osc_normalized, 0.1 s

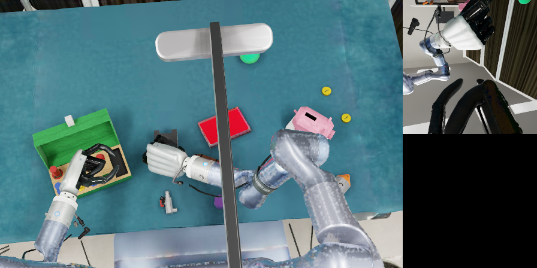R 385 84 47, 50 -2 -87, 4 100 0, 73, tips -13 83 133, -24 142 146, -25 78 85, -39 80 71, -56 81 63. L 323 200 174, 20 -96 18, 98 20 0, 21, tips 30 94 118, 54 116 139, 40 78 77, 54 79 64, 69 81 54. Camera -60 29 1331, 35 -3 -94, -9 -100 0

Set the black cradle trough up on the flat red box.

[0.023, -0.003, -0.016, 0.001, 0.001, -0.006, -0.57, 0.000, 0.000, 0.000, 0.000, 0.000, 0.000, 0.000, 0.000, 0.000, 0.000, 0.000, 0.000, 0.000, 0.000, 0.000, 0.000, 0.000, 0.000, 0.000, 0.000, 0.000, 0.46, 0.000, 0.000, 0.000, 0.000, 0.000, 0.000, 0.000, 0.000, 0.000, 0.000, 0.000, 0.000, 0.000, 0.000, 0.000]
